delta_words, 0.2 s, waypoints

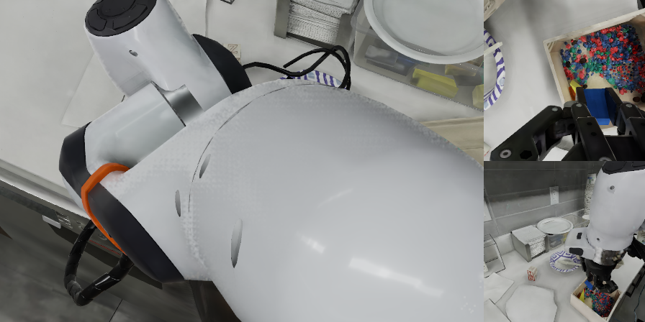R -31 694 364, 21 98 4, -61 17 -77, 26. Camera 799, 0 88 48, 100 0 0

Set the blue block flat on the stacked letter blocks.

R up 34 away 60 tipaway 2 ccw 8 tipleft 12 close 26
